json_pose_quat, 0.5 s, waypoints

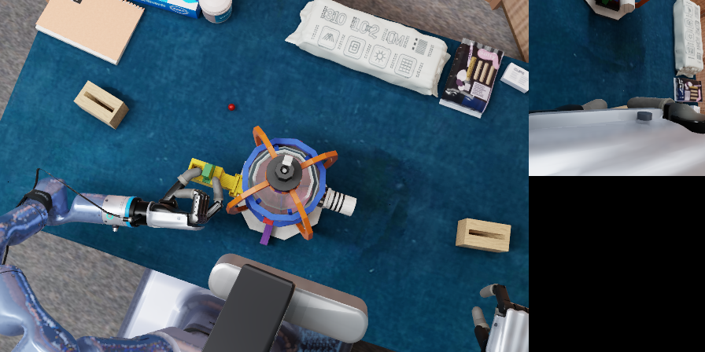R 307 -385 284, 39 52 -76, 88 2 47, 21, tips -23 85 132, -28 124 132, -29 84 76, -47 87 73, -63 88 64. L 358 150 196, 95 -18 -25, -17 -98 6, 23, tips 32 86 132, 37 129 131, 36 85 76, 53 87 71, 71 91 66. Camera 214 -22 1363, 16 6 -99, 35 -94 0
{"right": {"position": [0.307, -0.385, 0.284], "rotation": [0.020, -0.611, -0.713, -0.345], "gripper": 0.021, "thumb": [-0.023, 0.085, 0.132], "index": [-0.028, 0.124, 0.132], "middle": [-0.029, 0.084, 0.076], "ring": [-0.047, 0.087, 0.073], "little": [-0.063, 0.088, 0.064]}, "left": {"position": [0.358, 0.150, 0.196], "rotation": [0.077, 0.789, -0.046, 0.608], "gripper": 0.023, "thumb": [0.032, 0.086, 0.132], "index": [0.037, 0.129, 0.131], "middle": [0.036, 0.085, 0.076], "ring": [0.053, 0.087, 0.071], "little": [0.071, 0.091, 0.066]}}

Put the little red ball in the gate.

{"right": {"rotation": [0.020, -0.611, -0.713, -0.344], "gripper": 0.026, "thumb": [-0.023, 0.086, 0.132], "index": [-0.028, 0.124, 0.131]}, "left": {"position": [0.368, 0.160, 0.258], "rotation": [0.064, 0.851, 0.037, 0.520], "gripper": 0.030, "index": [0.037, 0.128, 0.131]}}
